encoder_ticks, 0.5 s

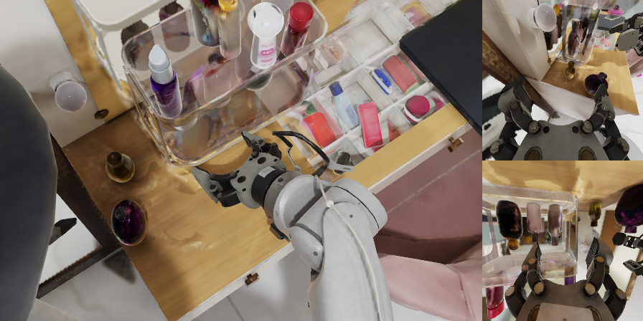R joints -64 -69 54 -89 117 39 -37, 423 27 121, 26 78 -57, -95 31 -1, 91. L joints 138 -83 -90 -115 86 -6 19, 257 232 127, 96 -15 -24, -15 -99 3, 121. Camera 147 -145 953, 32 16 -93, 45 -89 0
1321,1269,2668,1031,3381,2488,1624,91,3619,1098,1029,745,3032,1980,2269,121

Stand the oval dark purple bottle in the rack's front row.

1403,1312,2531,1036,3424,2631,1614,93,3619,1098,1029,745,3032,1980,2269,121
